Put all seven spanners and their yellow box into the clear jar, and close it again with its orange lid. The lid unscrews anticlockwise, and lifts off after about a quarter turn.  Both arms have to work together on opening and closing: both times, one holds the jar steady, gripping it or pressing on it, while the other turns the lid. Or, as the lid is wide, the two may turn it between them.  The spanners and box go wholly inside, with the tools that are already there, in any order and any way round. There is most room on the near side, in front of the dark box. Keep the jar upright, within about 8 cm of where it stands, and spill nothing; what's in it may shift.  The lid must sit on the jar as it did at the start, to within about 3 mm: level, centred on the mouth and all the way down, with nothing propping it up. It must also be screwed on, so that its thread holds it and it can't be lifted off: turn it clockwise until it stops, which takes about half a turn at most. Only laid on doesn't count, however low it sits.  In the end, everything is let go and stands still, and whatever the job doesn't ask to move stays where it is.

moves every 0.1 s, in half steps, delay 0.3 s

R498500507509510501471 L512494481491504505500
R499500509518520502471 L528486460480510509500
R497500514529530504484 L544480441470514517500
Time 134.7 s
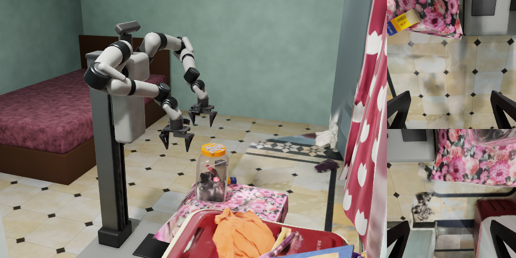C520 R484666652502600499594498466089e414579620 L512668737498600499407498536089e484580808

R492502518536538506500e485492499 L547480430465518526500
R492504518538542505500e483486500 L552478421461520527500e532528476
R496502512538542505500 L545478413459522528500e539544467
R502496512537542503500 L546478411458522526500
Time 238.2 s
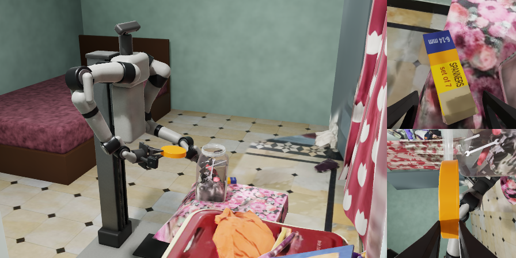C520 R468672660581513557490599493019e397581620 L533731710568569475476490404071e433663760

L505500524513498495469
L502500512506498498484e495500498
L501500504501498497492
L501500502499500498493
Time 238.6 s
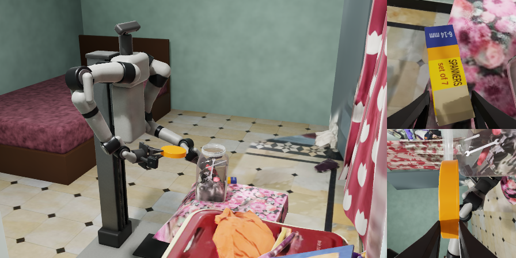C520 R468672660581513557490599493019e397581620 L534733712569569479476494403042e434663759

L497500497498500501493
L499500498500500500493
L500480500502502499490
L499460503504506499490
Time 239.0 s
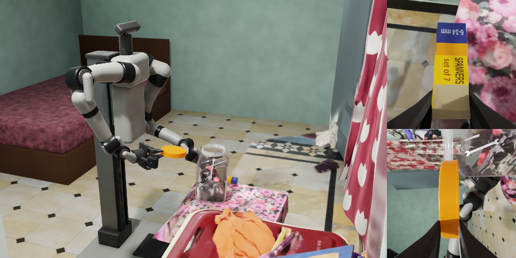C520 R468672660581513557490599493019e397581620 L534733713570569481477497403037e434663759

L502450506506508498490e479500506
L496456508506508500490e475500496
L492480501
L497494499500500500504
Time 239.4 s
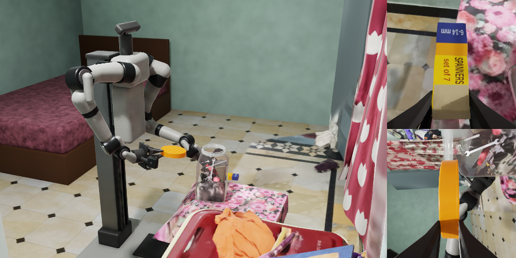C520 R468672660581513557490599493019e397581620 L536726714571568480474498403037e433663760

L497502499500500500490
L497502499501500502493
L497504499501500502493
L500502500500500500493
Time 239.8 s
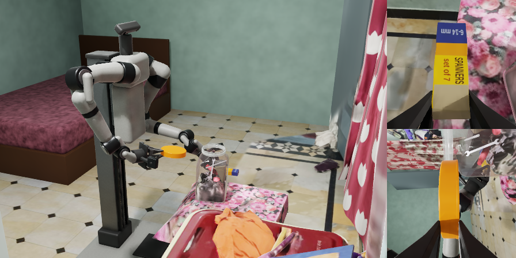C520 R468672660581513557490599493019e397581620 L535722714571568480472500404037e431663760

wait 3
L501474502507512502490
L504450505511522502490
L514412510519536499490
L519388512525546499504e550492571
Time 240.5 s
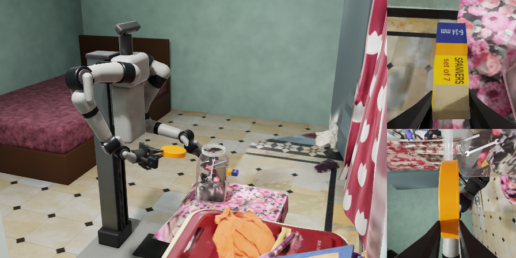C520 R468672660581513557490599493019e397581620 L534722714569569479471501404037e431663761

L522378513526550497500e575482581
L519384510527548499490
R499500492 L515392507530550500490
R501502485 L517390505528550500490
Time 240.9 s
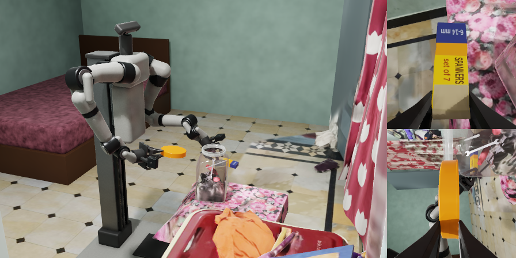C520 R468672660581513557490599493019e397581620 L536705716561574472447512416037e439661773

R501502474 L515396499526550501504
R502500470 L514400497527550499500
R500502466 L511406494528550500490
R500502466 L512408491530548500490
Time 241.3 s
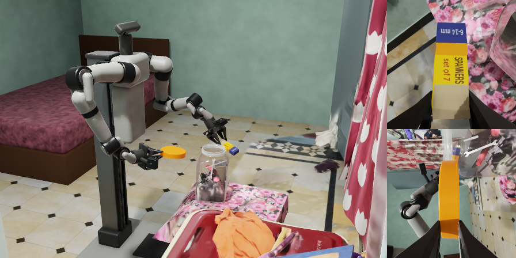C520 R467672658581513558490599492019e397581620 L538684717549581468422525443037e461650790

R500502466 L515414488529546498490
R501500468 L514418486527548499504e578322503
R502500471 L513422476528548500500e559326487
R503500478500500500490 L518418474527546499490
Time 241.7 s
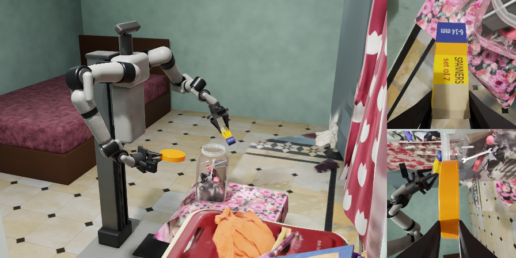C520 R467673651581513558489599492019e397581620 L539667714536588469407531480037e484624799

R503500486 L520422461526548495490
R504500488 L510432452524550495490
R502498495 L501446444525548499504
L500452441525548499500
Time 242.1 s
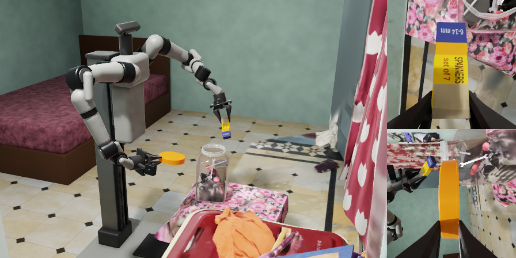C520 R467673646580514558489599492019e398581619 L540655710523595478406528519037e495594796

L497458433525550499490
L495464434526550501490
L490478438524548502504
L488484438524546502500
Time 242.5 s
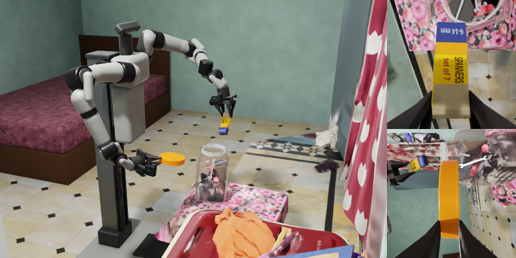C520 R467674645580514558489599492019e398581619 L540645700517598488418520554037e499581785

L483504442524544502490
L481514441524544502490
L469546452522538503504e504496428
L467568457518532502500e501502432
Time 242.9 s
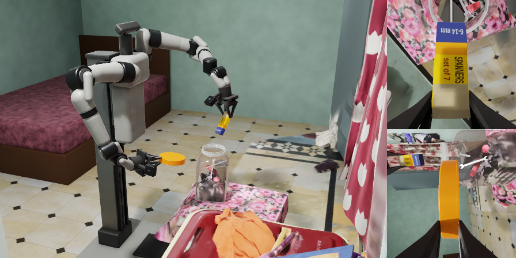C520 R467673644580514558489599492019e398581619 L539642688513599501441507580037e502577772

L466578470509522501490
L471576479501512502490
L473582491501504502504
L475588501
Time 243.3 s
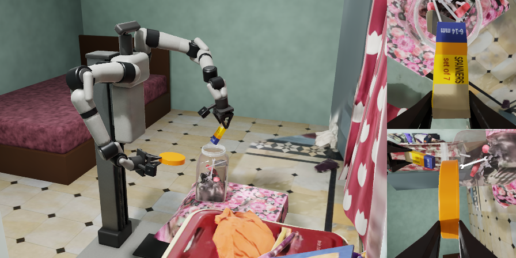C520 R467673644580514558489599492019e398581619 L535652680514598513462493592037e504578760

L476584498498500501490
L473582495
L477572496496500499504
L480562497
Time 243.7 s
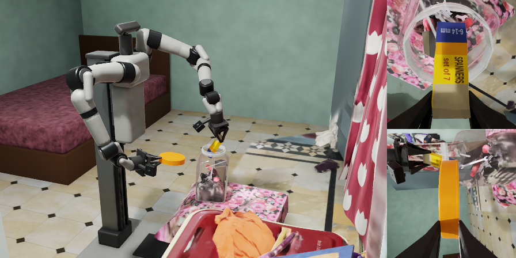C520 R467673644580514558489599492019e398581619 L530668680514598514465491593037e504585756

L488542496498500501490e497516486
L490528495e498510488
L493512494498500501514
L495504493498500501507
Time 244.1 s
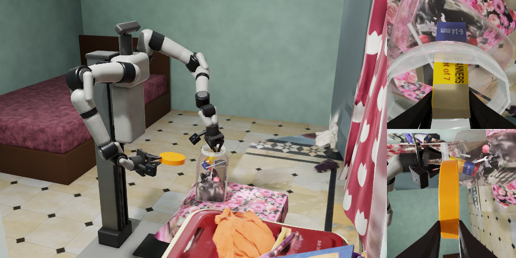C520 R467673644580514558489599492019e398581619 L526682680514598513465492593037e504592754

L498502494
hold
hold
hold
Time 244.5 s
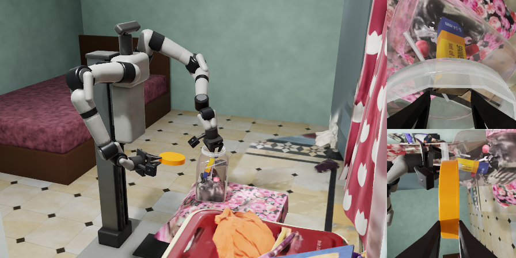C520 R467673644580514558489599492019e398581619 L525684680514598514466492594044e504593752

hold
hold
hold
hold
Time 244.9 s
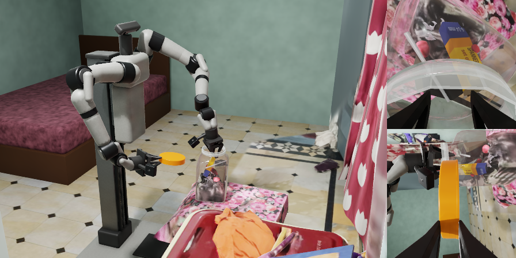C520 R467673644580514558489599492019e398581619 L525684679514598514466492594044e504593752

L506480500
L511458500
L520426501498498501500
L527404503498496501500
R514490508 L519412512489478506540
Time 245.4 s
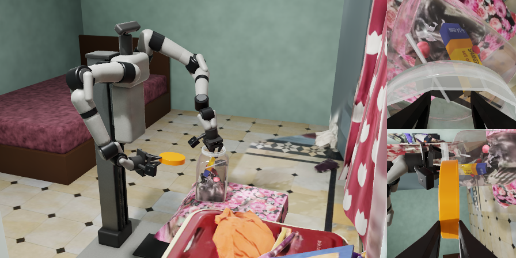C520 R467673644580514558489599492019e398581619 L525683679514598513465492594044e504592753

R527480516 L505428519479460512540
R546466528502498499490 L498454529471446515533
R557464532502498499490 L492474531468442516514
R567468537 L484486531468442518505
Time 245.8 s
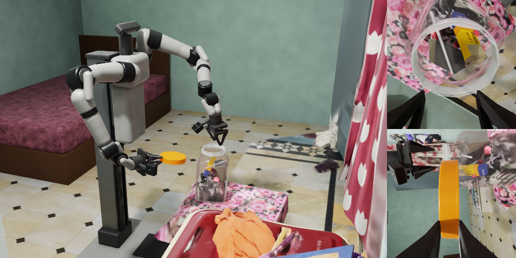C520 R469672645581512558490599492019e398581619 L528666678510599507456498590066e504585758

R568474541 L483484530468442518500
R569482543 L486482526468442516500
R571486542 L485486529466442517500
R572494544 L481492528466442519500
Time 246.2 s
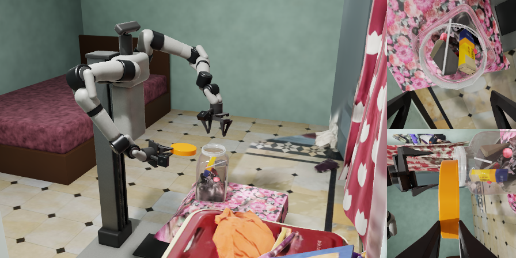C520 R481665652581511558491599494019e398581619 L526659682500599485423510563088e504588772

R572498546499500503490 L479496531467442521500
R572500546497500503490 L476498528466446519500
R574498545 L474502527466446519500
R565500538499500503490 L472514521470456517500
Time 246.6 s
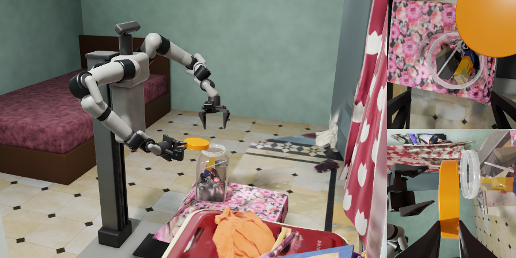C520 R495663660581512558490599494019e401588618 L524654686502591459403512521088e500603784

R554502531e531538504 L469520509471466513500e426606512
R537506519e525522504 L474522503477480506500e451546529
R528500513496500501490 L486518503483488500500
R515500505 L498510505492494496500
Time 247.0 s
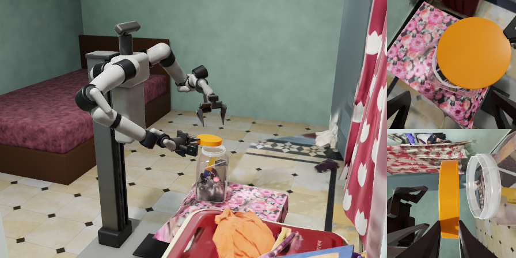C520 R508662669580512558489599494019e405599618 L522653692513581442402503482088e489627791

R506504498
R501506496 L499496498
R501506496 L499494498
R501506496 L499494498
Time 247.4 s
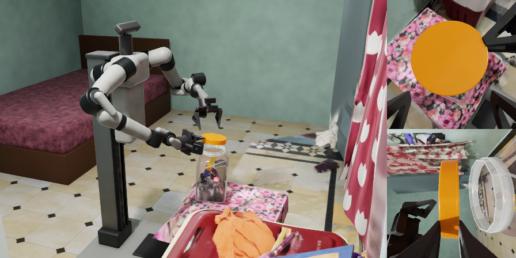C520 R513662672580513559489599493019e408602618 L520656692517575436403500474088e482632795

R501506496 L499496498
R501504496
hold
hold
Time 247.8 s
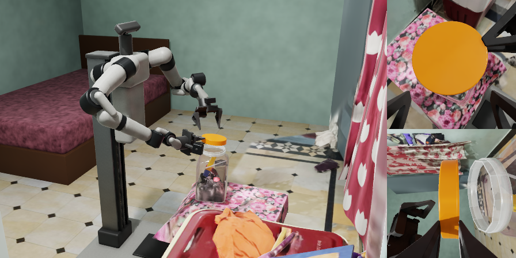C520 R513662672580514558488599493019e408602619 L520656692517575436403500474088e482632795

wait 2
R503520501
R507538502498498501490
R503538503 L500508500
R496532508 L500518500503500501500e513472512
R491520505 L500532500e515468512
